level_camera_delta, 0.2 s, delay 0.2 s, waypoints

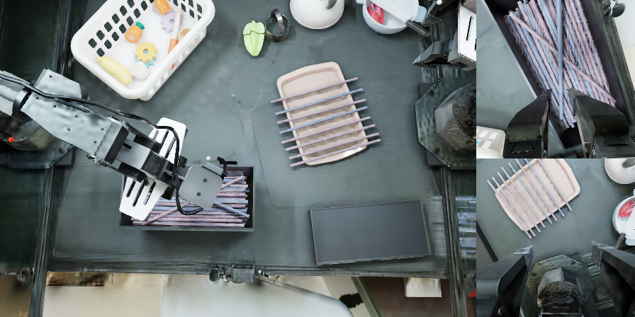R 273 560 302, -34 94 10, 28 0 96, 62. L -122 645 97, 21 97 -9, -38 0 -92, 16. Camera 838, -3 98 21, 100 3 0

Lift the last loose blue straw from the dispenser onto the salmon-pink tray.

R499500500500500500500 L499511495501501502501
